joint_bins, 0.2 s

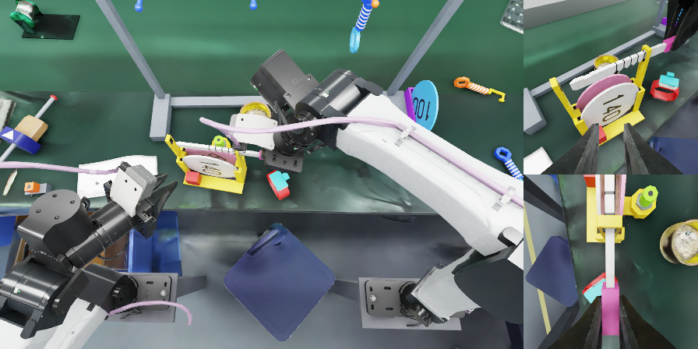R joints 44 105 93 -62 -12 -37, 267 0 170, 6 34 -94, 99 -12 1, 12. L joints -18 22 21 -26 19 10, 202 191 188, 71 -56 -43, -62 -78 -1, 20. Camera 55 3 715, 30 2 -95, 2 -100 -2

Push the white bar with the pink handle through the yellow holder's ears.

129 131 131 128 128 129 0 128 128 128 128 128 128 56
